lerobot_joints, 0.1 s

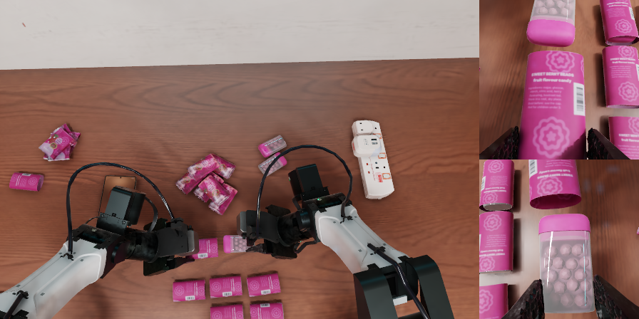R joints 13 95 47 -34 -45 -77, 247 -79 76, -5 70 -71, 100 5 -2, 35. L joints -20 88 38 -20 41 59, 236 57 72, 3 -69 -72, -100 -7 2, 42. Camera 53 -43 920, 42 -2 -91, -3 -100 0
{"right_j1.pos": 12.8, "right_j2.pos": 95.1, "right_j3.pos": 46.7, "right_j4.pos": -33.9, "right_j5.pos": -44.5, "right_j6.pos": -77.5, "right_grip.pos": 36, "left_j1.pos": -20.3, "left_j2.pos": 87.9, "left_j3.pos": 38.2, "left_j4.pos": -20.1, "left_j5.pos": 40.9, "left_j6.pos": 59.1, "left_grip.pos": 44}

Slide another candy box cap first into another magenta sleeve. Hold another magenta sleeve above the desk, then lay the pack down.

{"right_j1.pos": 13.8, "right_j2.pos": 94.6, "right_j3.pos": 46.2, "right_j4.pos": -33.0, "right_j5.pos": -44.4, "right_j6.pos": -76.1, "right_grip.pos": 32, "left_j1.pos": -20.3, "left_j2.pos": 87.9, "left_j3.pos": 38.2, "left_j4.pos": -20.1, "left_j5.pos": 41.0, "left_j6.pos": 59.1, "left_grip.pos": 38}
